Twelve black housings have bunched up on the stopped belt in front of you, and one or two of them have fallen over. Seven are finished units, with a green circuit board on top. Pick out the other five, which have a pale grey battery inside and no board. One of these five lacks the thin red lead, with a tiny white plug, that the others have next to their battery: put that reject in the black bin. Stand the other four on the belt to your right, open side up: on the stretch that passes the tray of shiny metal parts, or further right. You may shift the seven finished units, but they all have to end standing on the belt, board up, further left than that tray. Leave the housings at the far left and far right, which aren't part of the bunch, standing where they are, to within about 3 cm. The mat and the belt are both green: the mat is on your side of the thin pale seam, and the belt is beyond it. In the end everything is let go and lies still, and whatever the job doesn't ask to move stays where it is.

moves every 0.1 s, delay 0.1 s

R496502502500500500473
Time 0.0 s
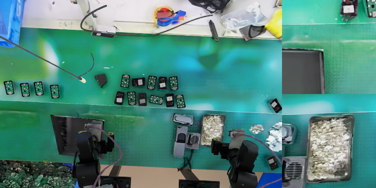C586 R594801221504588547600499494094 L457802229504587549600498495094

R493505504500500500473
R483512509500499499460
R473518514500499499472
R460525521500499498460
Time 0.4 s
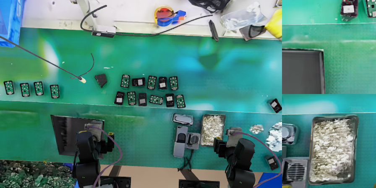C586 R590804223503589546600498496049 L457802229504587549600498495094

R453528527502500497471
R447532533503502497484
R446536539503503497500
R445537542503504497500
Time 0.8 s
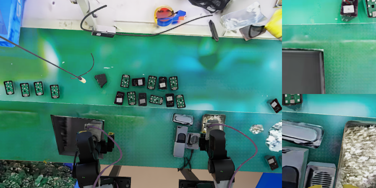C586 R572814229501590544600496505014 L457802229504587549600498495094

R445537543504505496500
R444536542505505497500
R443536541505504497500
R446534540505504498500
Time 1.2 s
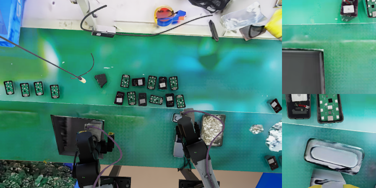C586 R551829241503591542599492508014 L457802229504587549600498495094

R448530541505503498500
R457523540506503499500
R466521537506502498500
R485519530505502498500
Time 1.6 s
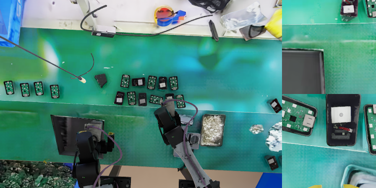C586 R535842251505591542599490510014 L457802229504587549600498495094

R499518526505502498500
R506512520504502499500
R507508515503501499500
R507508509
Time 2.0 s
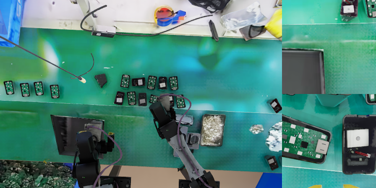C586 R531847258505589545599490508014 L457802229504587549600498495094

R505508504
R503508501499499497500
R504508500499499497500
R504508500499499497500
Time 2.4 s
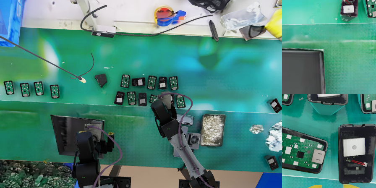C586 R532848260505588547599491508014 L457802229504587549600498495094

R504508499499500497500
R504506499499500497500
R504506499499500497500
R504506499499500497500
R504506499499500497500
R504506499499500497500
R504506499499500497500
R504506499499500497500
R504505499499500497500
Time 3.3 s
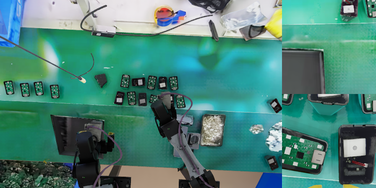C586 R532848260505588547599490508014 L457802229504587549600498495094

R503504500
R502503500
R501502500
R501502499
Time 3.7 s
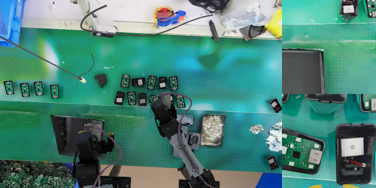C586 R533849260507588546599488508014 L457802229504587549600498495094

R501502499
R501502499
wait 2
R502505503
R503509507
R504514511
R505516513
R504516513
R501514512
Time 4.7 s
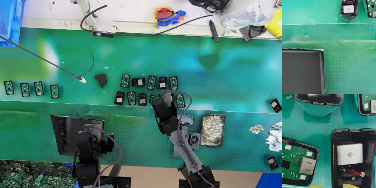C586 R535854263508589545599487508014 L457802229504587549600498495094

R499511510
R498509508
R499505506
R499502504
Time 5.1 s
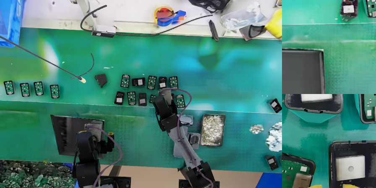C586 R535858265509588546599486508014 L457802229504587549600498495094

R499500502
hold
hold
hold
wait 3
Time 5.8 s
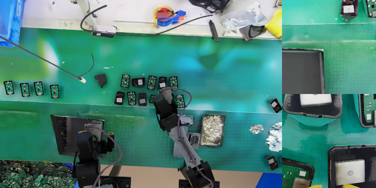C586 R535858266508588546599487508014 L457802229504587549600498495094

R498500500
hold
hold
hold
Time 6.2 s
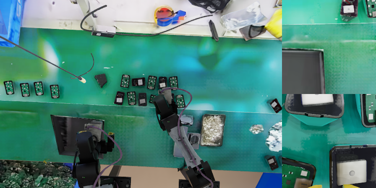C586 R535858266507588546599488508014 L457802229504587549600498495094

R499503502
R500505503
R500508505
R501509506
R501510506
R501510507
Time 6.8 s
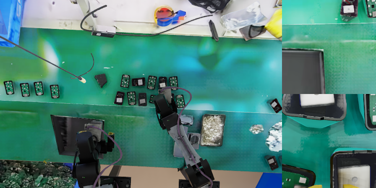C586 R535861267507589546599488508014 L457802229504587549600498495094

R500509505
R500508504
R500504502
R500500501
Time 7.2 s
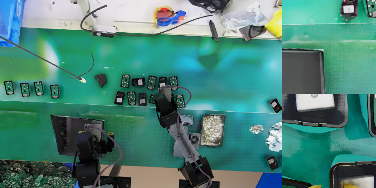C586 R535863268507589546599488508014 L457802229504587549600498495094

hold
hold
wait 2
R500499500500500500487
R500499500500500500487
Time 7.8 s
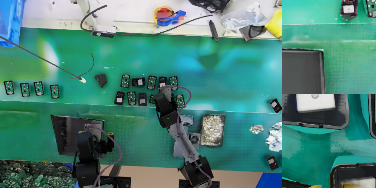C586 R535864268507588546599488508009 L457802229504587549600498495094

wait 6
R500494500
R500489500
R500476500
R500464501
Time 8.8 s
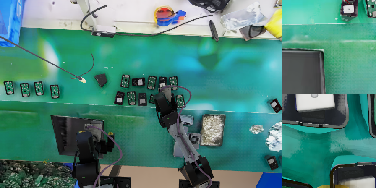C586 R535863268507589545599488508003 L457802229504587549600498495094

R499457502
R500456501
R501463498
R502468497
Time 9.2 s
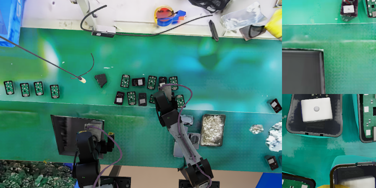C586 R535856269508589544599487508003 L457802229504587549600498495094

R501473498
R500475499503500501499
R500476501504500502499
R499477502504500502499
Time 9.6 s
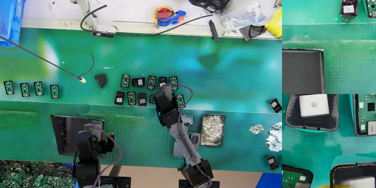C586 R535855268509590542599486509003 L457802229504587549600498495094

R499476503505500502499
R499476503505500502499
R499477503505500502499
R499477503505501502499
R499477503505501502499
R499477503505501502499
R499476504505501502499
R499476504505500502499
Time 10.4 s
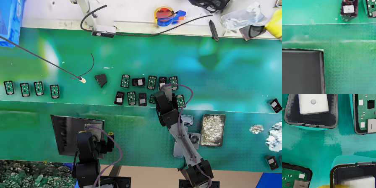C586 R536854268509591542599486509003 L457802229504587549600498495094

R499478504505500502499
R499482502504500502499
R500484502504501502499
R500485502504501502499
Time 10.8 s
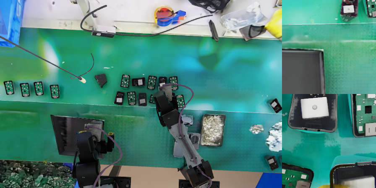C586 R535852268508590543599487509003 L457802229504587549600498495094

R500485502504501502499
R500485502503500502499
R500485502503500501499
R499486502503500502499
R499486502503500502499
R499485502504500502499
R499485502504500501499
R499486502504501501499
R499486502504501501499
R500480502504501501499
R501474502504501501499
R512463504504502501499
R523454506504503501499
R548458508503504501499
R566466508502503501499
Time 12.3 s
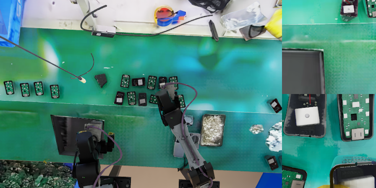C586 R539846270509589544599487506003 L457802229504587549600498495094

R578479508501502500499 L503503503499500500472
R580489508501501500499 L506506505499500500472
R575496507 L514516513497499499460
R571497509501497500499 L522524520495499498472
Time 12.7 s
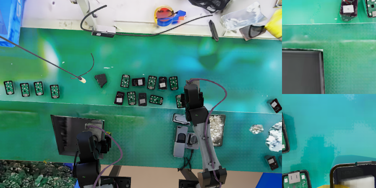C586 R567840274512589543599488498002 L458803229504587548600498494061

R570494512502497500499 L532536530493497497460
R570493514503497500499 L537542537492495497470
R570496519503497500499 L541546541492494497484
R570505521502497501499 L543546544492493497500
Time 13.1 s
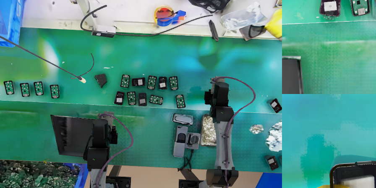C586 R594838276514589544599488494002 L470814237508592539600495492013

R561525523499496501499 L543546544493493497500
R552539523498496501499 L543545544494493497500
R533547524498495501499 L541539543496493497500
R519548526500495501499 L539532542498494497500
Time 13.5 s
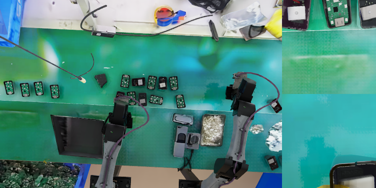C586 R618844281515589543599488491002 L484832249509596527600492495012

R505539526502495501499 L533527535498494497500
R501532525504496500499 L527525527496494497500
R502525523505497500499 L519524517496495497500
R502522522505498500499 L514523511498497498500
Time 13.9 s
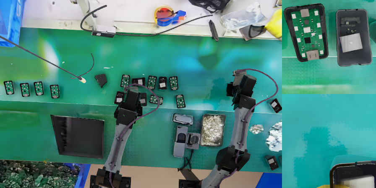C586 R621858285513590541599488494002 L494843259510597523600490499012

R501520518504498500499 L509518505
R500517515503498500499 L508514503
R499510512503499500499 L506512500
R499506510503499501499 L504510499
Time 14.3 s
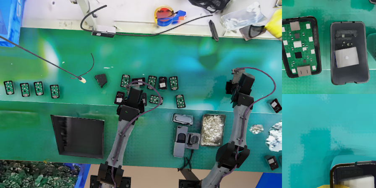C586 R622863288513590542599488494002 L496847262510597524599489501012

R498505509 L504509497497499500500
R498506507 L503510496496499500500
R498506507 L503510496496499500500
R498506507 L503509496496500500500
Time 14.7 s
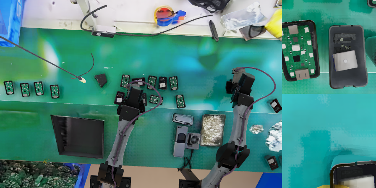C586 R622863289514589543599488494002 L496847263511596524599489502012

R497506506 L503508496497500500500
R498506506 L503507496
R498506506 L503507496
R498506506 L503507496497500500500
R497506506 L503507495497500500500
R497506506 L503507496
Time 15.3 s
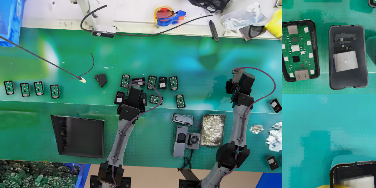C586 R622863289513589543599488494002 L497848263510596524599489502012

R498506505 L502506496
R498504505 L502506496
R498504505 L502507496
R498505505 L502506496
R499504505 L502506496
R498505505 L502506496
R498505505 L502506496
R498505504 L502507496
R498505504 L501506496
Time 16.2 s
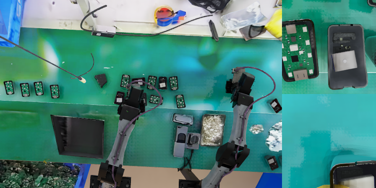C586 R622863290513589544599488494002 L497848262511597524599489502012

R498505504 L500504497
R498504504 L500503497
R498505504 L500502498
R498505504 L500502498
R498505504500499500525 L500507497
R498505504500499500525 L501511497
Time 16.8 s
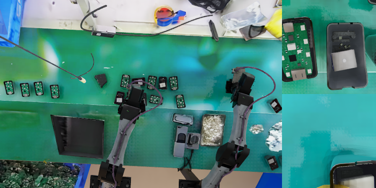C586 R622863290513589544599488494006 L497849262511597523599489502012

R498505504500499500517 L501516497
R498505503 L503518500
R497500500 L503517503
R496494497 L504517504
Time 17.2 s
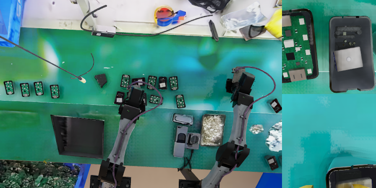C586 R622863290513589544599488494026 L497854261510597521599489502012

R494478488 L503514504
R492463480 L503511504
R490449472 L502506504
R489436468 L501503503
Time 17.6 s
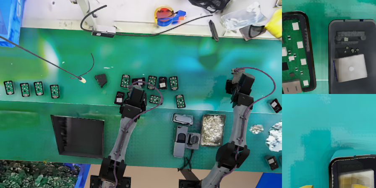C586 R621862288513590542599489495026 L498858261510597521599489502012

R489439470 L501502502
R490451471
R491471475
R492485478497500502500
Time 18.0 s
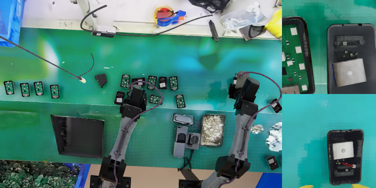C586 R620844282514587546599487494026 L498858262510597522599489502012

R493492482497500502500
R494492486
R495489489
R496488491
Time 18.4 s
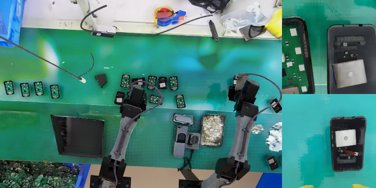C586 R619844279513589543599488495026 L498858262510597522599489502012

R496488491
R496487492
R496487492
R496487492
R496487492
R496487492
R496487492
R496487492
R497487494
R498491495
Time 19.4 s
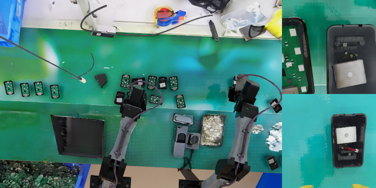C586 R618843278513589544599488495026 L498858262510597522599489502012

R498493495
R498493495
R498494495
R498493495
R498493495
R498493495
R498494495
R498493495
R498494496
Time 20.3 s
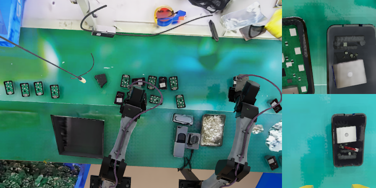C586 R618842278513589544599488495026 L498858262510597522599489502012

R499495497
R499496497
R499496497
R499496497 L500502500
R499496497 L500505500
R499496497 L501508501
R499496497 L501509502
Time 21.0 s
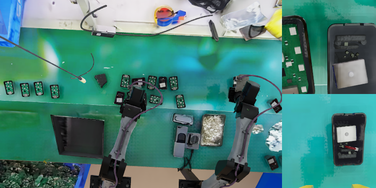C586 R618842278513589544599489495026 L498859262510597521599489502012

R499497498 L502509504
L502509504
L502511504
L502513503
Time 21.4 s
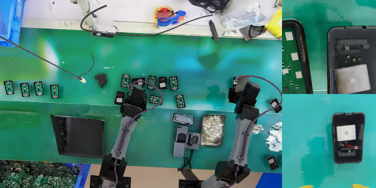C586 R618841277513589544599489495026 L499861262511597522599489502012

L502515502
L501517502
L501516501
L500509500
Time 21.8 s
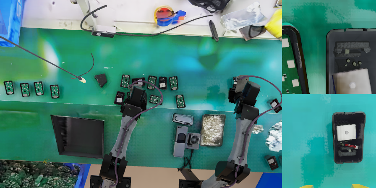C586 R618841277512589544599489495026 L499863263511597522599488502012

L498501501
L498499502
L498499502
L498499502
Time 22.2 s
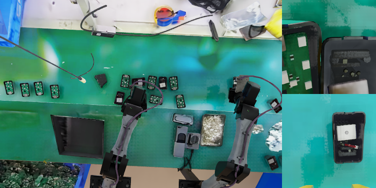C586 R618841277512589544599489495026 L500865263512597521599488501012

L497499502
L498499502
L498499502
L498499502
L498499502
L498499502
L498499502
L498499502
L498499502
L498499501
L499498501
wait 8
L500499501500501500488
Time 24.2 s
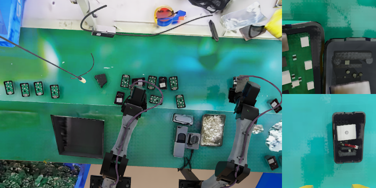C586 R618841277512589544599489495026 L499865263511597521599488502012

L500499501500501500488
hold
hold
hold
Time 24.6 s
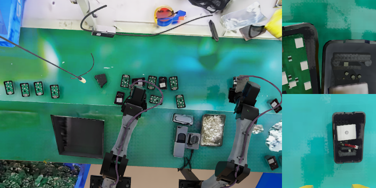C586 R618841277512589544599489495026 L500865263511597521599488502003

hold
hold
L500495500
L500490500
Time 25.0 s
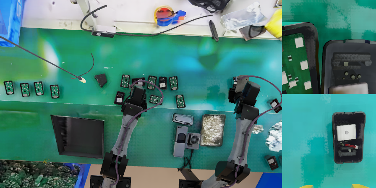C586 R618841277512589544599489495026 L500865263511597521599488502003

L501477500
L500467499
L500464498
L499464496
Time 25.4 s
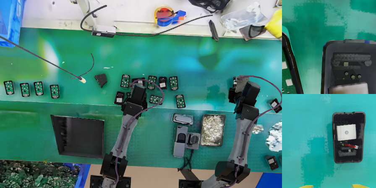C586 R618841277512589544599489495026 L500859264511597521599488501003

L499471494
L498477493
L498484494
L498487495
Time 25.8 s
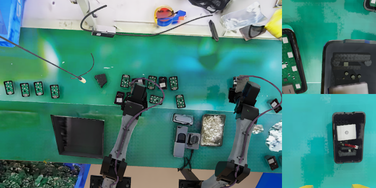C586 R618841277512589544599489495026 L500853264511597520599489502003

L500487497
L500487499503500499498
L500487499503500499498
L500488500503500499497
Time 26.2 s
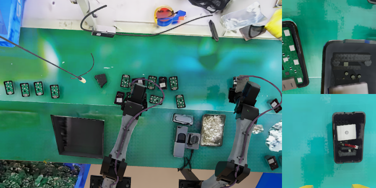C586 R618841277512589544599489495026 L500853263510598518599489502003

L500487500503500499498
L500487500503500499498
L500487500503500499498
L500487500503500498498
L500487500504500498498
L501488500504500499498
L501488500503500499498
L501488500503500499498
L500489501503500499498
L500489501503500499498
L500489501503500499498
L500489501503500499498
L500489501503500499498
L500489501503500499498
L500490500503500499498
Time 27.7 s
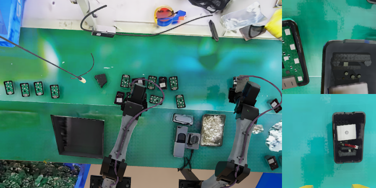C586 R618841277512589544599489495026 L500852263510598519599489502003

L501494500
hold
L500503500
L500504500
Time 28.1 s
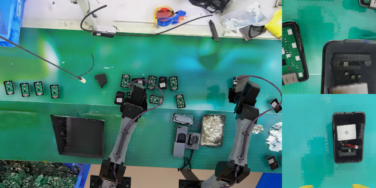C586 R618841277512589544599489495026 L500849263511597522599488501003

L500504500
L500499500
L500493500
L497477498499499500498
L495464496499498500498
L478458483498496500498
L462459470497495501498
